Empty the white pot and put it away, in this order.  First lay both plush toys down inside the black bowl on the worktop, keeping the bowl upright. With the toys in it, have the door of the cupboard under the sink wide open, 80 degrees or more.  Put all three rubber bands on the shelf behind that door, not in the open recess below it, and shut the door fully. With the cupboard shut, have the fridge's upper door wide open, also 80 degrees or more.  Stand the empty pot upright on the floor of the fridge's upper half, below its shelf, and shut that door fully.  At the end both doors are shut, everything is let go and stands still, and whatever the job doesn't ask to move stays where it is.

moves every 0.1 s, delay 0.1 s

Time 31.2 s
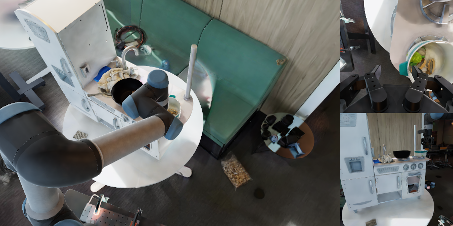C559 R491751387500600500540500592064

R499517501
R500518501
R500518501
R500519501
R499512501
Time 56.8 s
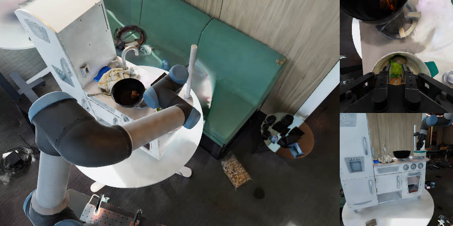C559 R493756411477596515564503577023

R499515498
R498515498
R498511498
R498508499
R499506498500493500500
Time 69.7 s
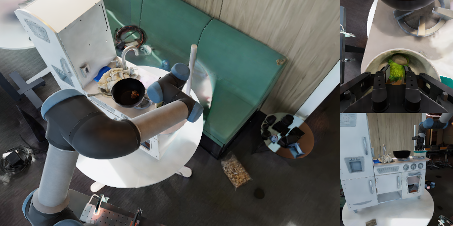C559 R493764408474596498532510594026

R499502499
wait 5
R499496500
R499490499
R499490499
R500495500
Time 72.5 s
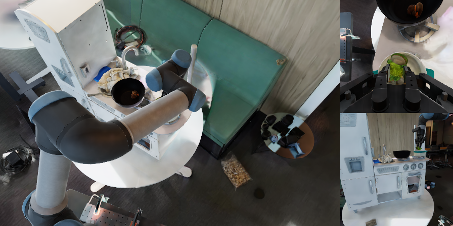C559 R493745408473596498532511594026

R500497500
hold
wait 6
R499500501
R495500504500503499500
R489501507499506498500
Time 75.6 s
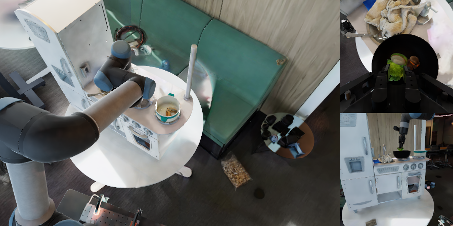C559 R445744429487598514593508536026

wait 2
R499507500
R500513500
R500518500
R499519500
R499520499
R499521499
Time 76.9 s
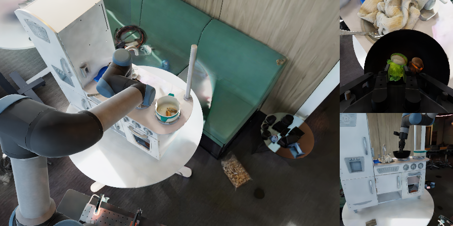C559 R445755429487598514593507536026

R499521499
R500522499
R500516499
R500510499
R500505499
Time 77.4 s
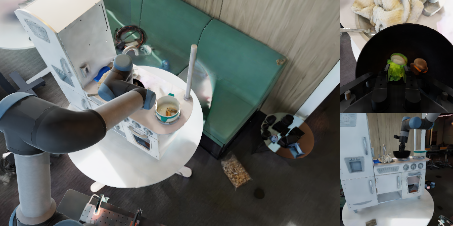C559 R445761429487598514593507536026

R500505499500500501512
R500504499500500501512
R500504499500500500511
R500503500
hold
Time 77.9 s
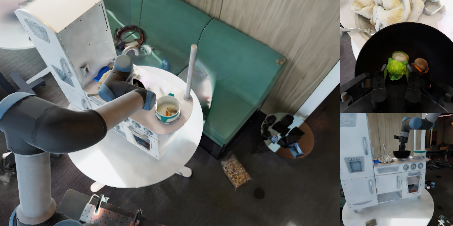C559 R445762429487598515593507536038

hold
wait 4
R500494500
R500488500
R500482500
R500480500
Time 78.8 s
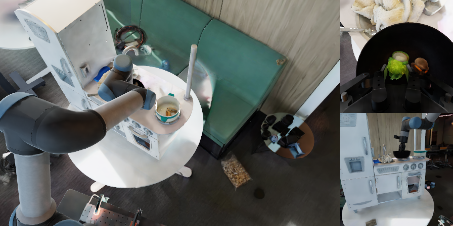C559 R445761428487598514593508536038

R501479501
R501479501
R501478501
R500478501
R501478501500500500487
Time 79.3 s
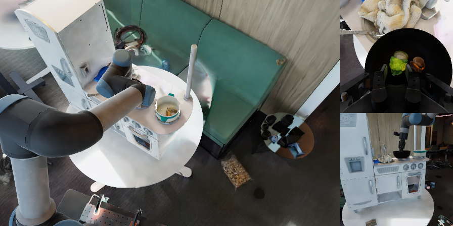C559 R444754428486598514593508536038

R501478501500500500487
R501478501500500500488
R500478501
R500482501
R500488500
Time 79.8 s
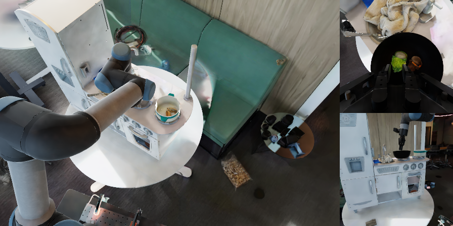C559 R445747429486598513593509535025

R500493501
R500494501
R500494501
R500495500
R500495500
R500497500
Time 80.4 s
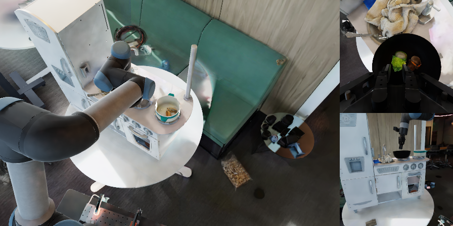C559 R445745429486598513593508535025

hold
hold
hold
R496499498501500499500
R485500492502501497500
R469500482504504495500
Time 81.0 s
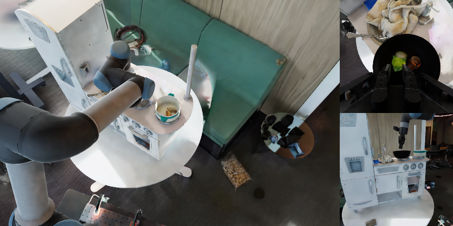C559 R444744428487598514593507536025

R453501471507506492500
R443500460510508491500
R437500449512509491500
R437499439514511492500
R440498431515511493500
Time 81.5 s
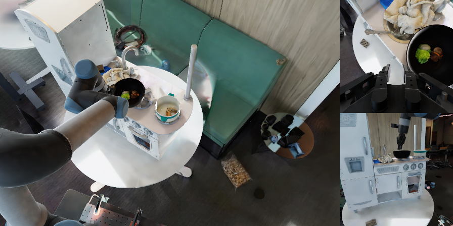C559 R422744412501596528596492525025

R446498428516511495500
R455498429516510498500
R465499436515509499500
R476499448511507500500
R485499466507504500500
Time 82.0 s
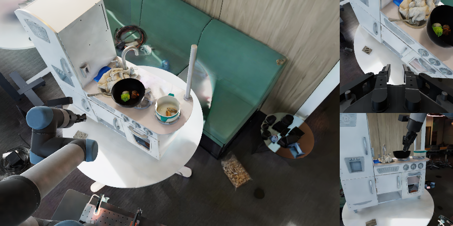C559 R401743381512586549598482507025

R494500485503502501500
R498501496
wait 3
R501503502
R502506508
R504511518502500501500
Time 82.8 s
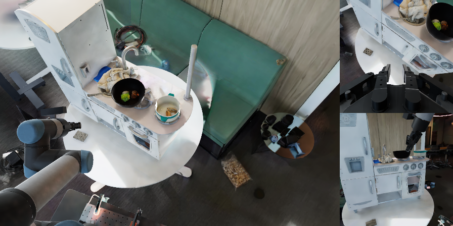C559 R398743376513584552598483503025

R507517528503500502500
R510524536504501503500
R513531541504501504500
R515539544505501504500
R518546545506500505500
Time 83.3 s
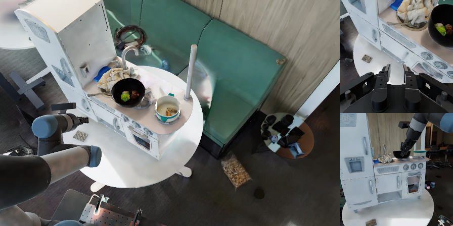C559 R402752390510582557599487501025

R521553543506500504500
R523559539506500504500
R524564532506501504500
R523567525507501504500
R522568517507500504500
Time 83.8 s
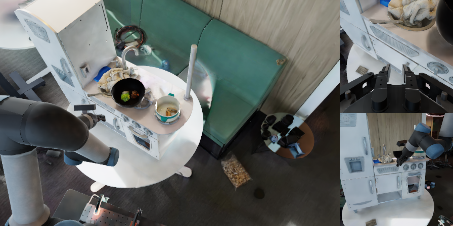C559 R411777407505576565600494499025

R520568509507500503500
R518566501507500502500
R515562494506500502500
R511556489505500502500
R508548486504500502500
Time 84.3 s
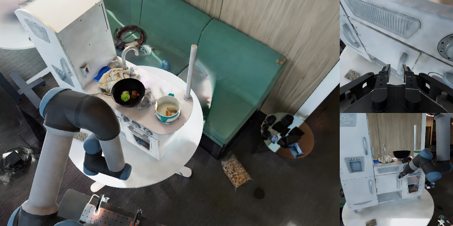C559 R419805410502568573600499498025

R505539486504500501500
R504529488503500500500
R502519492
R501510496
R500504498
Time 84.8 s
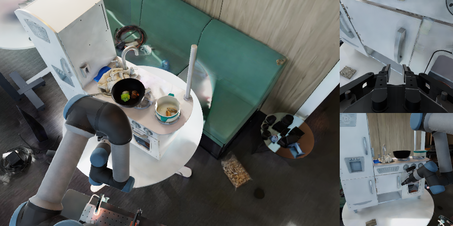C559 R421818405502565576600500498025

R500502499
R500502499
R500502499
R500502499
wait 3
R500501506502499500500
R500501512505499500500
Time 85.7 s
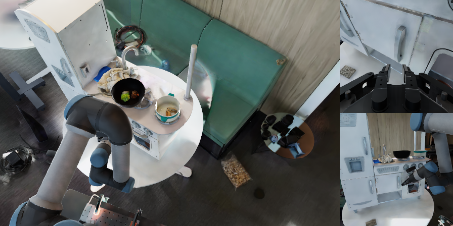C559 R421819405502565576600500498025

R500501517506499500500
R500500517506500500500
R499500516505500500500
R499500515503500501500
R498500515
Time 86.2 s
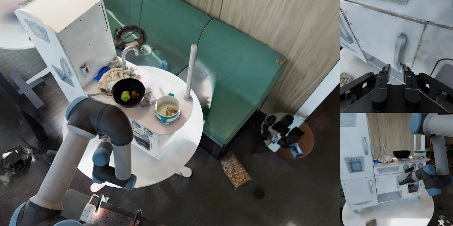C559 R421819412501558581600499499025

R499500517
R499498515
R497497509
R494497502
R491497497500502500500
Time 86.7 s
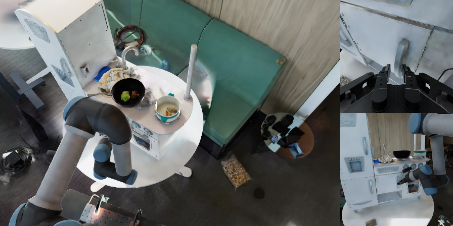C559 R421820417500558581600500499025

R489497493499502500500
R487497490498502500500
R486496490498502500500
R486496490
R486496491499502501500
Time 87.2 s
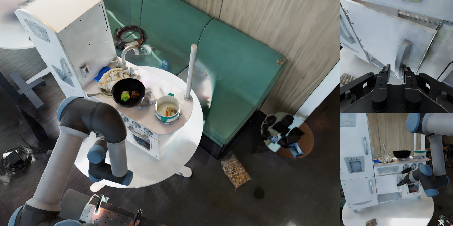C559 R416820413503561579600499496025

R488496491499502501500
R487497491498503501500
R486497492498504500500
R485496493498505500500
R485496493498505501500
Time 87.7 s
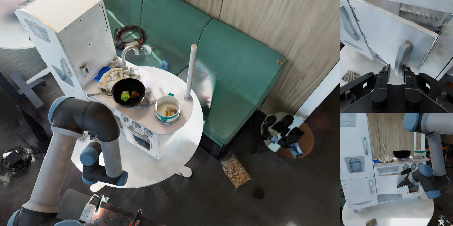C559 R410820408506563577600500492025

R486496492499505501500
R485497492499505501500
R490497495499503500500
R489497496499504501500
R488496497499506501500
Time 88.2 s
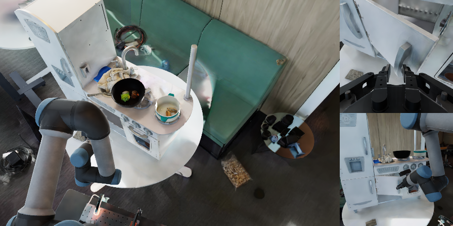C559 R405820405511565575599500486025

R484496495498508501500
R489496498499506500500
R489496498499506500500
R488497498499506501500
R484497495498508501500
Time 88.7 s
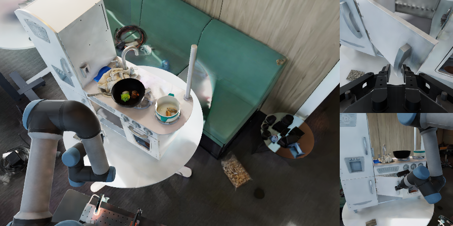C559 R400820402518567572597499477025

R489497498499505501500
R488496499500506500500
R487496500500506501500
R483496499499509501500
R489496500499506501500
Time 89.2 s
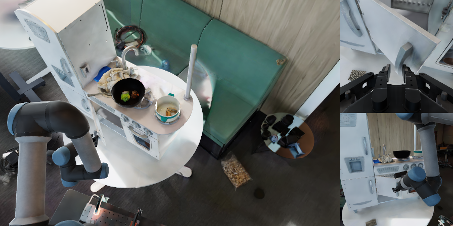C559 R394820400524569568594499467025

R488496500499506501500
R487495500500506501500
R482495500499508501500
R488495501500506501500
R488496502500506501500
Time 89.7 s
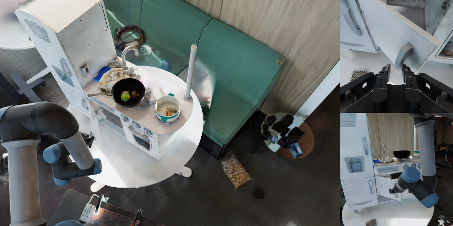C559 R388820399530571563591499458025

R487496502500506502500
R482496502499508502500
R488495502499506501500
R488495502500506501500
R487496502500506501500
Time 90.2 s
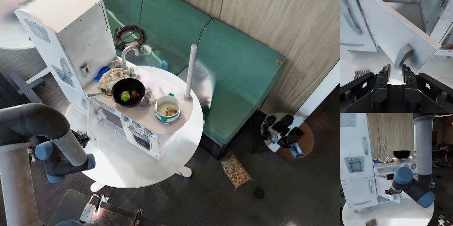C559 R383820399535573559586499450025

R482496502500508502500
R487496502500506501500
R487495503500506501500
R486495504499507501500
R482495506499509502500
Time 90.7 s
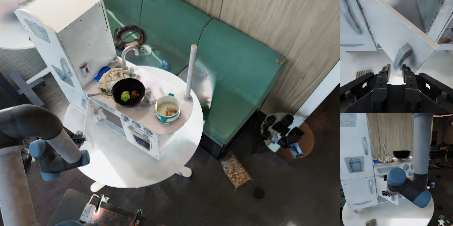C559 R378820399539574554582499443025

R488495505500507502500
R488495504500507502500
R487495504500507501500
R482495505500509502500
R487496504500506501500
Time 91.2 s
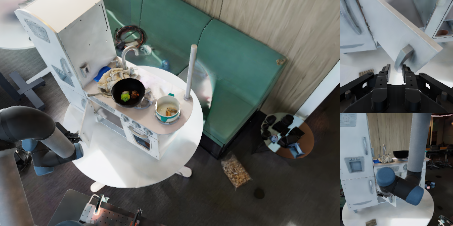C559 R372820400544577547574499433025

R487495505500507502500
R487495507500507501500
R483494509501509502500
R488495506501506501500
R488495506501507501500
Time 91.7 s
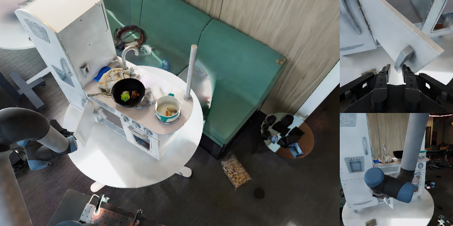C559 R366820402547578541566499425025

R487495506500507501500
R482495508500509502500
R487495506500506502500
R488495507501507501500
R488495508501507500500
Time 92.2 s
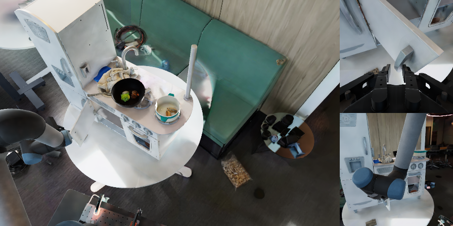C559 R361820404550579535558499419025

R484495510501509500500
R488496507501506500500
R489497507501507500500
R488498507501507500500
R485499509501509501500
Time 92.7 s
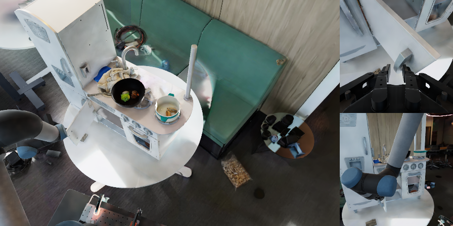C559 R356819407554579529549499413025

R490499506501506500500
R491499506501507500500
R490499507500507500500
R489499504501506500500
R491499499
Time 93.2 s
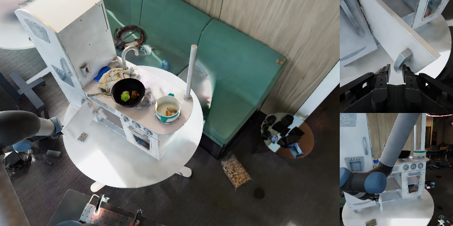C559 R351819410557579523539499408025

R492495495
R490490495
R489486496
R491487497
R491487498
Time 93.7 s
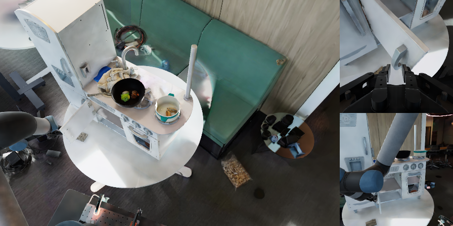C559 R348817408557579523538499408025

R490485498
R488482497
R488481497
R488481498
R492486499
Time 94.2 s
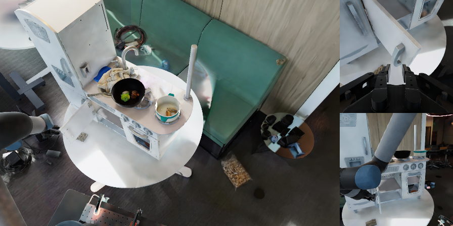C559 R344812406558579523538499408025

R495491501
R498495501
R498495502
R498496501
R498496501
R498497501
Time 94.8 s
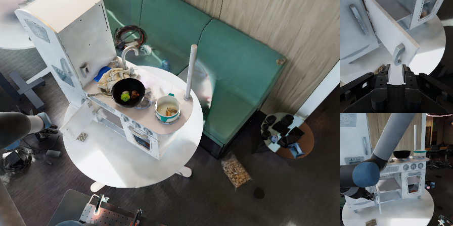C559 R343810406557579523538500408025

R499498500
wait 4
R500496502499499500500
R502484505497497501500
R504468509494494501500
R508451512491491501500
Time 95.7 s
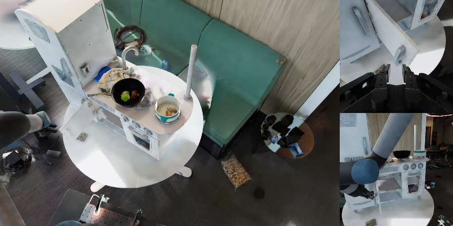C559 R343806407556579523540498408025

R511438514488488501500
R515426514487485502500
R518419511486483503500
R521414507486482503500
R524414502486482503500
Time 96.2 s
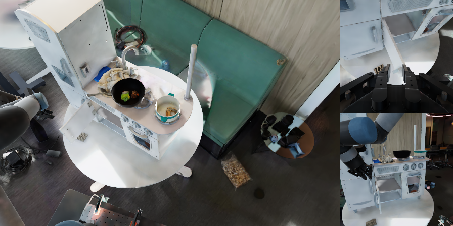C559 R348776413549585519558484420025

R525417497487482503500
R524423493489482504500
R522432490491483503500
R520443489493486503500
R516457490494489502500
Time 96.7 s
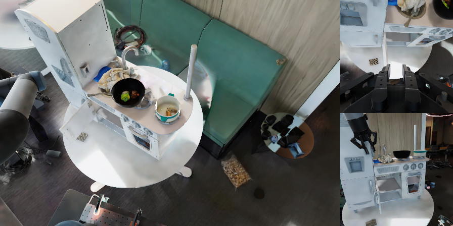C559 R358741411540590516578476442025

R511474493496493501500
R505490497498496500500
R502499499
R502501500
R502501500
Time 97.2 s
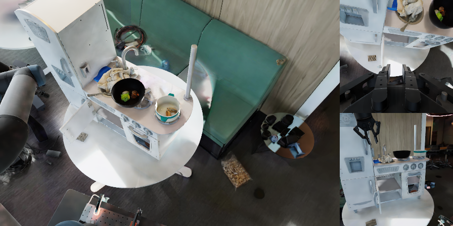C559 R361731409537591516583475450025

hold
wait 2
R503501501
R507502503498499500500
R515503506497498500500
R523504509495496500500
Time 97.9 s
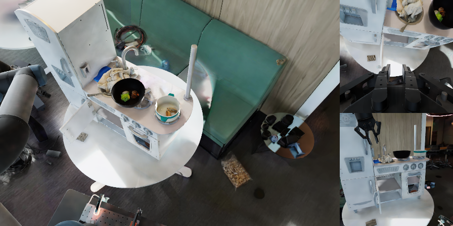C559 R362731409537592515583474451025

R532506512494495501500
R539508514493494501500
R546509515492493502500
R553510516492492502500
R559511515491491503500
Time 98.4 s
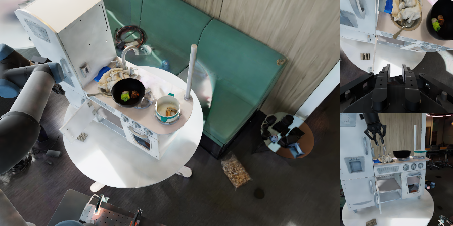C559 R379733415535593509587471461025

R564512514491490504500
R568513512490489504500
R573513510491488505500
R576513508491487505500
R578512505492487506500
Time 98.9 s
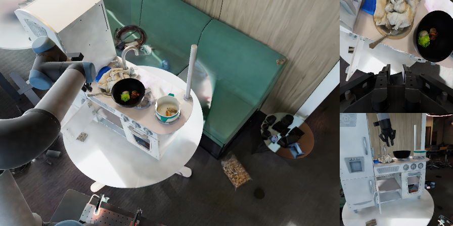C559 R409737421528596502594473480025

R579512502493487507500
R580512498494487507500
R580512494495486507500
R579512491496486507500
R578511488497487507500
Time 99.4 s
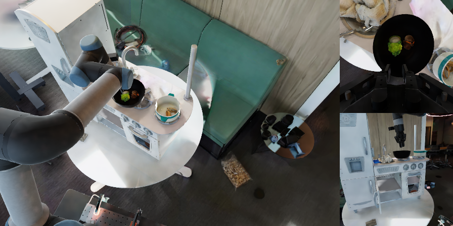C559 R444740421518598497598482502025

R575511485497487507500
R571510482498487506500
R567510481499488506500
R562509480500489505500
R557509479500490505500
